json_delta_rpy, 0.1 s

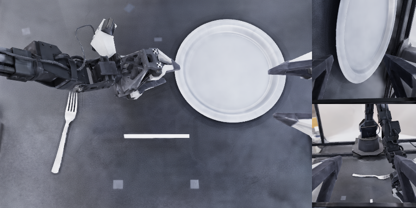R 3 -178 316, 1 100 7, 100 0 -4, 61. L 132 -26 65, 23 -83 -51, 14 -50 86, 61. Camera -152 -6 785, 28 1 -96, 0 -100 -1

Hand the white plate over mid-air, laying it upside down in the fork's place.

{"left": {"position": {"x": -2.1, "y": -3.1, "z": -8.6}}}
